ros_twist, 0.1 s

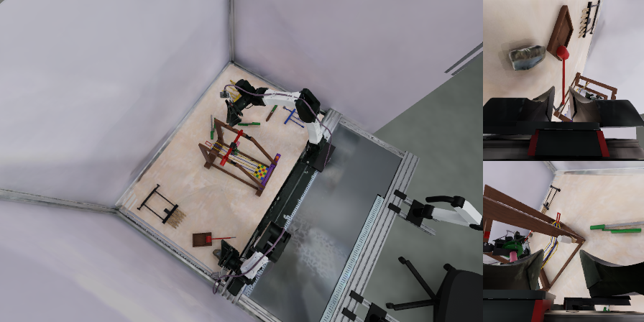R 473 -123 173, 36 87 -34, 53 -49 -69, 79. L 155 408 69, 87 -3 -49, 49 -7 87, 29. Camera 128 300 1298, 15 -24 -96, -84 -54 1

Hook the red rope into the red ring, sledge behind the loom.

right_twist: {linear: {x: 0.000, y: 0.000, z: 0.000}, angular: {x: 0.00, y: 0.00, z: 0.00}}
right_gripper: {position: 0.080}
left_twist: {linear: {x: 0.046, y: 0.003, z: -0.021}, angular: {x: 0.01, y: 0.01, z: 0.03}}
left_gripper: {position: 0.028}
